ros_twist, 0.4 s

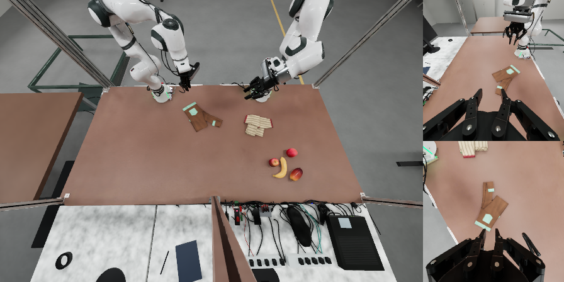R 232 -172 385, 4 4 -100, 92 -40 2, 27. L 356 206 457, 1 -71 -71, -100 -1 0, 51. Camera 877 -12 1040, -35 1 -94, 1 100 0

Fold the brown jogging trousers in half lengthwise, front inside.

right_twist: {linear: {x: -0.044, y: -0.047, z: -0.132}, angular: {x: -0.08, y: 0.08, z: 0.46}}
right_gripper: {position: 0.027}
left_twist: {linear: {x: 0.001, y: 0.000, z: 0.000}, angular: {x: 0.00, y: 0.00, z: 0.00}}
left_gripper: {position: 0.050}
